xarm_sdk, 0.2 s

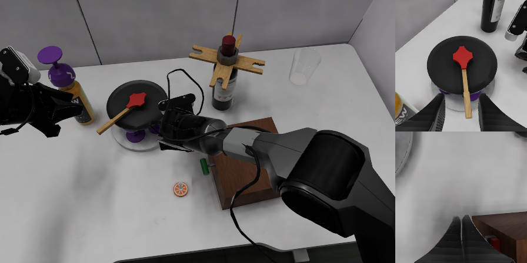R 373 -32 51, 38 -16 -91, 9 -98 20, 0. L 385 210 223, 45 -62 -64, -81 -59 0, 29. Camera 17 1 694, 51 -5 -86, -10 -99 0
right.set_servo_cartesian([372.9, -32.0, 51.1, 167.3, -21.2, 9.6])
right.set_gripper_position(0)
left.set_servo_cartesian([384.7, 210.4, 222.5, 179.8, -49.9, -53.5])
left.set_gripper_position(252)

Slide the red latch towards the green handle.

right.set_servo_cartesian([357.1, -35.3, 50.3, 167.4, -20.9, 9.4])
left.set_gripper_position(263)
